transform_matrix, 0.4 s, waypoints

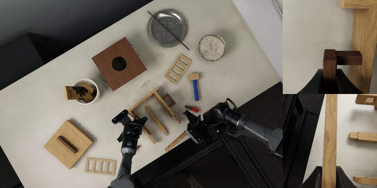R 92 -110 115, -11 53 -84, 98 18 -1, 12. L 231 100 63, 0 0 -100, 13 -99 0, 12. Camera 247 52 1331, 8 -5 -100, -52 -86 0
right matrix: -0.144 0.984 -0.106 0.092 0.827 0.178 0.533 -0.110 0.543 -0.011 -0.840 0.115; gripper: 0.012
left matrix: 0.991 0.135 0.003 0.231 0.135 -0.991 0.002 0.100 0.003 -0.001 -1.000 0.063; gripper: 0.012

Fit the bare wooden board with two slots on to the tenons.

right matrix: -0.144 0.984 -0.108 0.092 0.827 0.179 0.533 -0.110 0.543 -0.013 -0.839 0.115; gripper: 0.000
left matrix: 0.993 0.119 0.011 0.235 0.119 -0.993 -0.004 0.100 0.011 0.005 -1.000 0.064; gripper: 0.030
